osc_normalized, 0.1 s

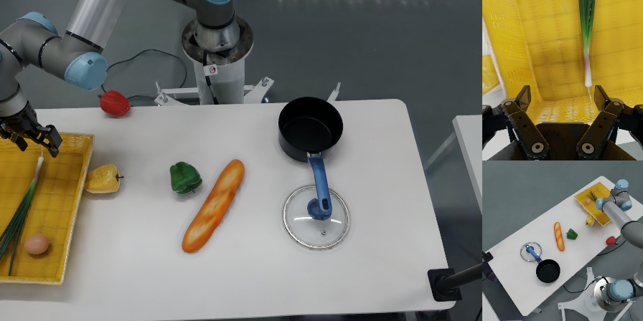R 641 -124 130, 13 5 -99, 27 -96 -1, 79. Camera 821 528 1009, -40 -21 -89, -47 88 0

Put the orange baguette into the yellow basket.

[-0.008, 0.202, -0.023, 0.002, 0.017, -0.027, -0.79]
